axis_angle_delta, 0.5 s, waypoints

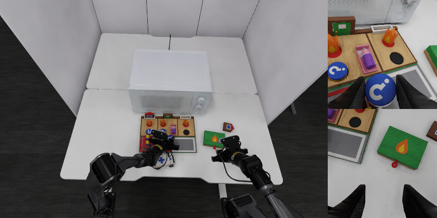R 224 -246 194, 52 15 -84, 27 -96 0, 43. L 321 1 110, 71 -44 -55, -35 -90 27, 35. Camera -93 47 1073, 52 -1 -85, 2 -100 2

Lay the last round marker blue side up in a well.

right position: 0.0 0.0 0.0; gripper: 4.4
left position: 7.3 -9.8 -3.1; rotation: 0.52 -0.27 -0.81 24.9; gripper: 2.3
